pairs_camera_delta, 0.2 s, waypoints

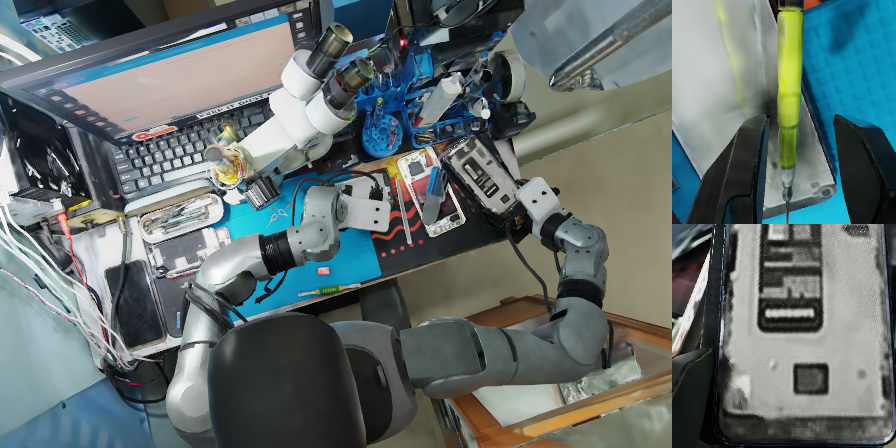R 311 -47 816, -45 -47 76, 76 -65 4, 76. L 14 -13 812, 19 9 98, -13 99 -6, 27. Camera 851, 2 -4 -100

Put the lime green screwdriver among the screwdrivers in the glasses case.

R: position x=+6 y=+4 z=+1 rotation rx=-1.2 ry=+1.0 rz=+0.5 grip=-11 | L: position x=+1 y=-6 z=-4 rotation rx=+1.2 ry=-0.3 rz=-0.1 grip=-1
